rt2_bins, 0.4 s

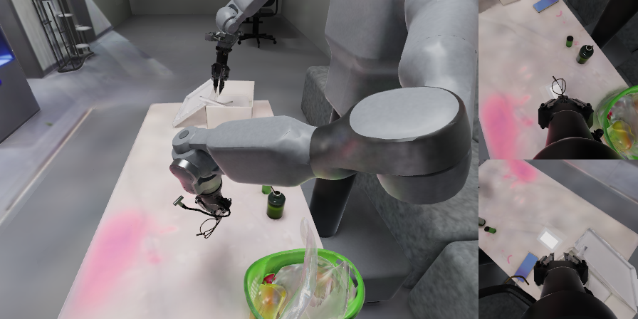R 407 -464 215, 18 20 -96, 64 -77 -5, 30. L 413 207 123, -12 -24 -96, -88 48 -1, 3. Camera 396 708 713, -6 -79 -61, -100 7 0

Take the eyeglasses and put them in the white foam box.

0 132 164 135 135 122 141 152 131 117 131 126 123 130 255
